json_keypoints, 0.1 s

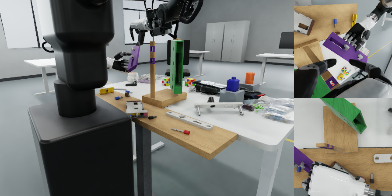R 255 10 335, 16 63 -76, -5 77 63, 23, tips -3 114 204, -4 158 209, -13 120 143, -34 125 145, -52 130 146. L 311 129 262, 30 -81 51, 79 -9 -61, 18, tips 11 116 205, 12 155 209, 20 120 144, 41 126 145, 59 131 145. Camera -231 -769 348, 55 78 -30, 81 -58 -1
{"right": {"points": [235.3, -66.1, 425.6, 256.1, -6.8, 321.1, 253.8, 26.7, 348.6], "thumb": [-2.9, 113.9, 203.5], "index": [-3.9, 158.1, 209.4], "middle": [-12.7, 120.2, 143.3], "ring": [-33.8, 124.7, 144.7], "little": [-51.8, 130.4, 146.1]}, "left": {"points": [274.8, 226.2, 201.4, 326.0, 127.8, 250.9, 295.9, 131.0, 273.9], "thumb": [10.7, 116.3, 204.8], "index": [12.1, 155.3, 209.0], "middle": [20.2, 119.6, 144.0], "ring": [40.6, 125.6, 145.0], "little": [58.5, 130.8, 145.5]}}

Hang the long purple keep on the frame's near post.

{"right": {"points": [235.3, -66.1, 425.5, 256.3, -9.4, 318.9, 253.7, 29.1, 350.6], "thumb": [-3.0, 114.7, 203.4], "index": [-3.9, 157.4, 209.1]}, "left": {"points": [295.3, 227.8, 216.7, 333.4, 124.2, 264.8, 316.3, 124.6, 275.1], "index": [12.1, 155.2, 208.9]}}
